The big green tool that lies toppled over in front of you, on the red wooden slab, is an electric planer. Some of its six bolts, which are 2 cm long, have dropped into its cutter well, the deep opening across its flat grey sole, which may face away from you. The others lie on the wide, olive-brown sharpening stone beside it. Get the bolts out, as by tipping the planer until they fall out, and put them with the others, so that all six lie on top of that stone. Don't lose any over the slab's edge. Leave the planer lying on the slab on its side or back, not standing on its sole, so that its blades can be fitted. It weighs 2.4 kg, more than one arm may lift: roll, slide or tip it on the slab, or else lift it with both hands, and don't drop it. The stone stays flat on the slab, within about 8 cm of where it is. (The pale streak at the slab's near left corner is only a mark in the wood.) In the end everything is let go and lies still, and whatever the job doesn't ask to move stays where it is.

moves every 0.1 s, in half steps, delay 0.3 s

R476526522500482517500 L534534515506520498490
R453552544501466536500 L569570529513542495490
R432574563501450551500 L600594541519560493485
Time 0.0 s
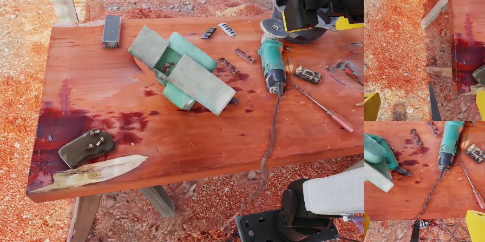C554 R569568352492589546599501516093 L395569321492589545599501515091

R418574577506440560500 L614582555531568490490
R408564583513436566500 L612566568541570488485
R405556582518434568500 L614564573542572488490
R406550579519434570500 L614564573544574487485
R407550575519434572500 L618564572544574487490
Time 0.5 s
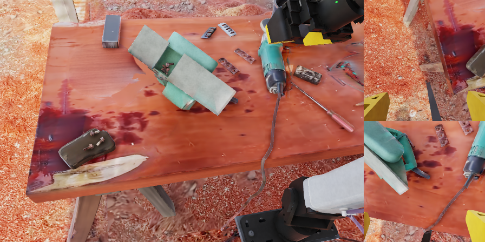C554 R560586362456584533587531539093 L413593325513588545598495481067

R409550570518436573500 L619568574544574485485
R412546566518438574500 L621574573539574485490
R419528562519444570500 L612566568537570484485
R422512554520448567500 L603554561537564484490
R435494527514458557500 L582530550533552485495
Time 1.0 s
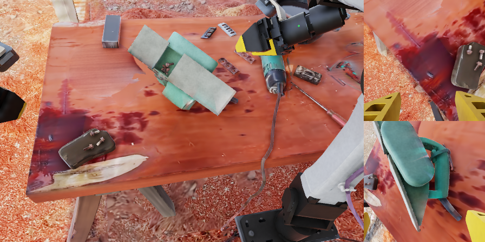C554 R547606378420559511551558563093 L433614335539580545580494440044

R449484507506470547500 L566514537529540487500
R466472490499484535500 L544498524522528489500
R477466485495492526500 L530492512515518490500
R483466485493496520500 L523492504509512490500
R485472489491498516500 L521496498505510492500
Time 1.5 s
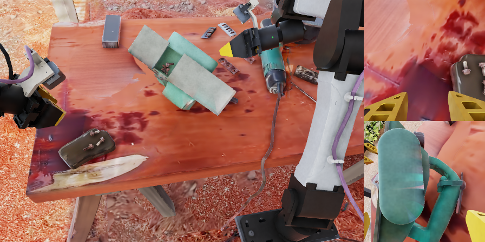C554 R539612386408540496522559578093 L444622343553573543564500423036

R486478491489500515500 L517498495502510493500
R486480491486500514500 L517500493500510494500
R488484492487500511500 L515500494500508494500
R493488492488502507500 L511500496500504496500
R496492491491502504500 L506498498
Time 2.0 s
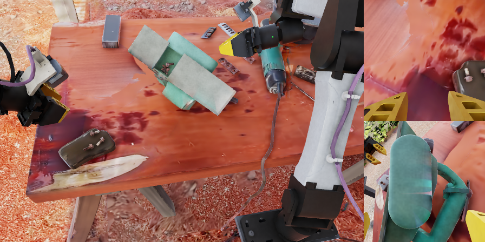C554 R538609385406534495517559579093 L446621343556570544561501420036

R500496494493502503500
R500498496494500500500
R500500496
hold
hold
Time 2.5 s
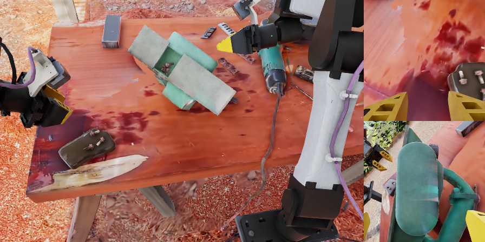C554 R537608385405531494515562577093 L447621343558569543559501419036

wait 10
R480510499
R460516496
R442522495500498496500
R434516496
R441498504510500498500
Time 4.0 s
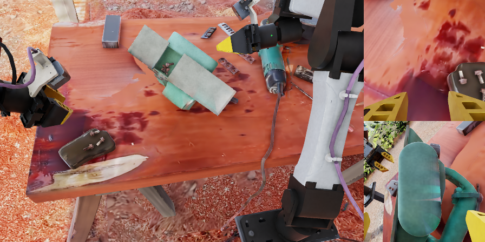C554 R535609384405531493515564575093 L447621343558569543559500419036

R452486508514502499500
R468478512517504500500
R478476511517504500500
R489474511515504501500
R495472508515502501500
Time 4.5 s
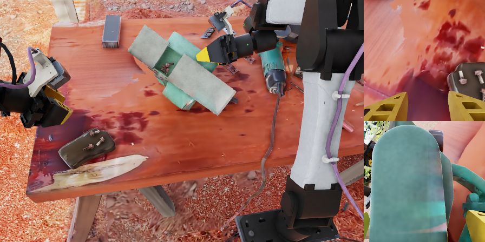C554 R523617382406533488515569571093 L447621343558569543559500419036

R498472505515502501500
R499472503515502501500
R499472503515500501500
R498472501515500501500
R498472501515500501500
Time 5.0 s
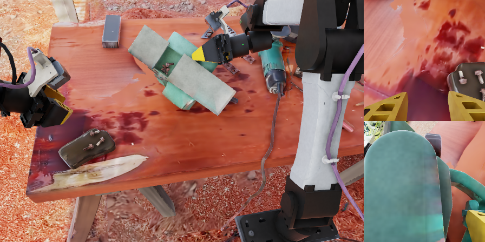C554 R522617383406533489516569571093 L447621343558569543559500419036

R499480498511500500500
R500492500506500500500
hold
R500508500
R500508500
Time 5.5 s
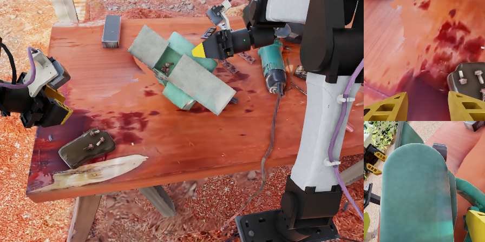C554 R521612383406533492516563576093 L447621343558569543559500419036

R500506500
R500506500
R500506500
R500506500
R500506500
R500506500
R500504500
R500506500
R500504500
R500504500
R500504500
R500504500
R500504500
R500504500498500501460
R500504500498500501460
R500504500498500501460
R500504500498500501460
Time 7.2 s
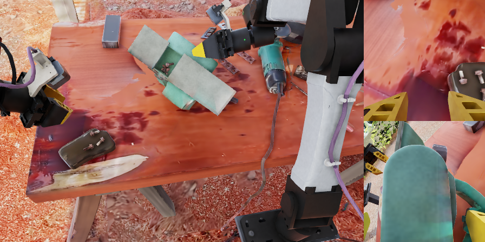C554 R521613383406534492516563576075 L447621343558569543559501419036

R500504500498500501460
R500504500498500501460
R495502493503500497490
R489498489505500492490
R482496481513500484490
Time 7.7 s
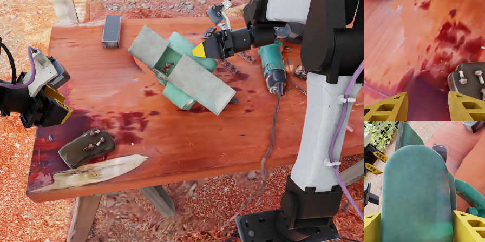C554 R521613383406534492516563576063 L447621343558569543559501419036

R477492475519500478490
R467490466527498470490
R461488460532496466490
R459490456537496462490
R458494454537496462490
R458500452539496461490
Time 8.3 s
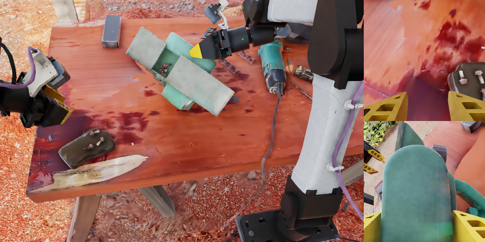C554 R518611380411545497524552582063 L447621343558569543559501419036

R458504454539498461490
R460510453539498461490
R463514454539500461490
R470518456537502462490
R478520459537506462490
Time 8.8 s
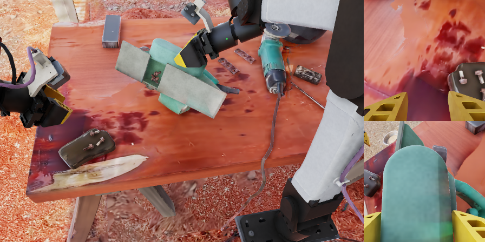C554 R509609373422562507530527592063 L447621343558569543559501419036

R488516459538508466490
R495512459540510470490
R499514458540510470490
R499516460540510471490
R501518465539512472490
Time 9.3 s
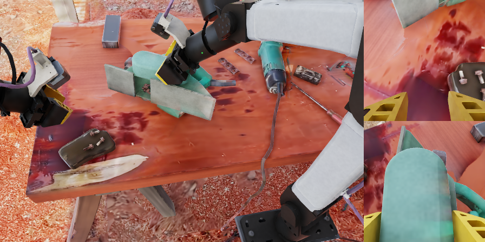C554 R500609363435572523529496596063 L447621343558569543559501419036

R504522466537512473490
R508524471531510475490
R512524476530510478490
R516524481525510482490
R519524484523512482490
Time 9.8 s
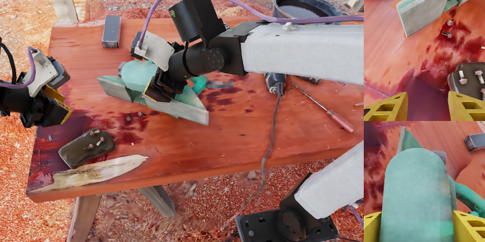C554 R495610355445572542526467591063 L447621343558569543559501419036

R524520495514512486490
R529518502507514491490
R530514505502512493490
R530514505500512496490
R530514505500512496490
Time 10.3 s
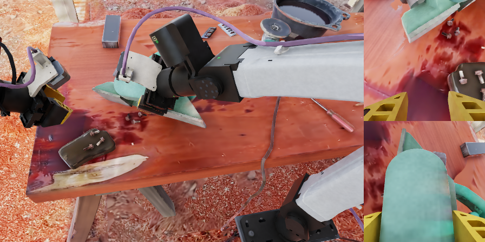C554 R493612350449569551522453586063 L447621343558569543559501419036

R530512505500512496490
R531514507498514494490
R533514507498514494490
R535510512493514498490
R538508520487512501490
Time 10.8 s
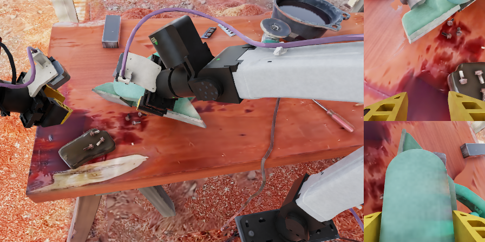C554 R492612350449569551522453585063 L447621343558569543559501419036

R541504527478512504490
R544502535471512507490
R546500540465512509490
R545502543462512508490
R545504545459510510490
R545506545458508508490
R546508546454506509490
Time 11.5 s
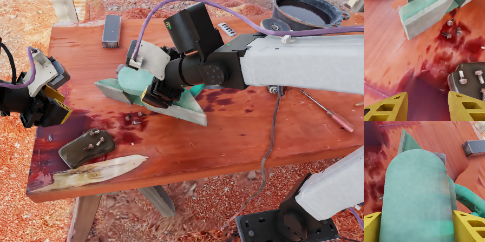C554 R496610356441571539527471592063 L447621343558569543559501419036

R546510546454504509490
R549508543456502515490
R553504537458500519490
R554500535461500522490
R556498534462498523490
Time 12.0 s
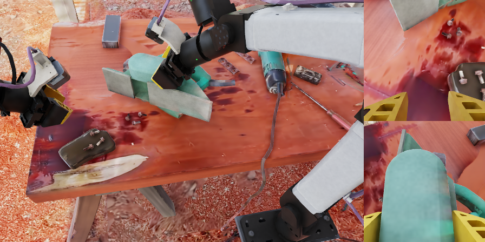C554 R501610366431570521532504595063 L447621343558569543559501419036

R559500535461500526490 L540508497492508512500
R559502537459500527490 L577516494484514525500
R556506534461500526490 L609520492478520537500
R555508532463500525490 L612530495474518544500
R551510527466500524490 L598544492470512550500
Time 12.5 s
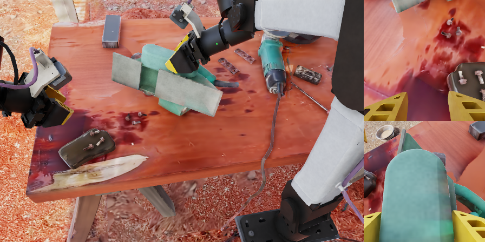C554 R508609373419558506528529592063 L452621342557572540556502417036

R548512524468500523490 L589550487467510554500
R544512519471498520490 L569556495467508554500
R541514516475498518490 L553560503469508553500
R537514511480498514490 L522568513472508550500
R533512507484498513490 L500570517473508547500
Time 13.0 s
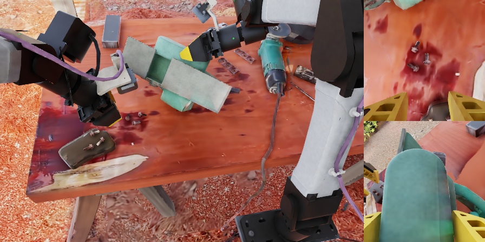C554 R515611381409541496521554582063 L480622343543587523539505408036

R523508499491496505490 L487562510476506537500
R516508498492498501490 L484550502480508531500
R512508498493500498490 L483536489485508523500
R510508498493500498490 L486530486488506518500
R510508498493500498490 L488528485489506515500
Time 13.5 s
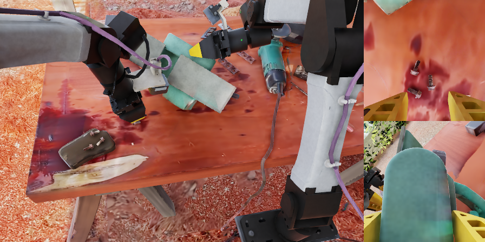C554 R519612383406532492514562577063 L486630350526596513536503407036

R510508498493500498490 L493526488490506513500
R508506499493500498490 L494526490491506510500
R506506498494502496490 L496526491491504510500
R504506499494502496490 L496524489493504509500
R504506499494502496490 L497516493494502507500
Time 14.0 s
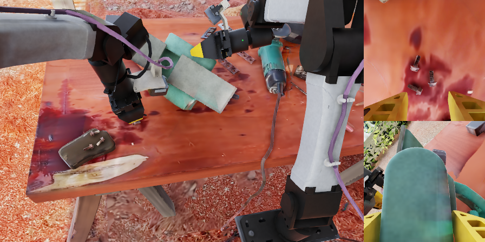C554 R520612383405531491513562577063 L485630349522597511535503406036

R504506499494502496490 L498504494
R504506499494502496490
R504506499494502496490
R504506499494502496490
R504504499
